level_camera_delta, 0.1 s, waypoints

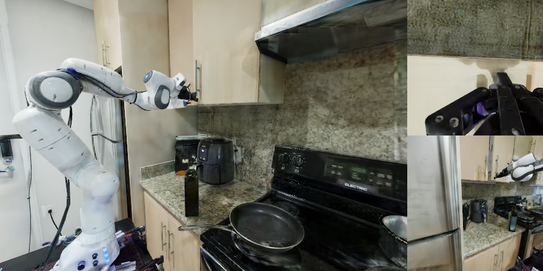R -46 -70 1056, 62 27 74, -77 3 64, 0. Camera 544, 0 14 99, 100 0 0

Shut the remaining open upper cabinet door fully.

R548502552504502502500
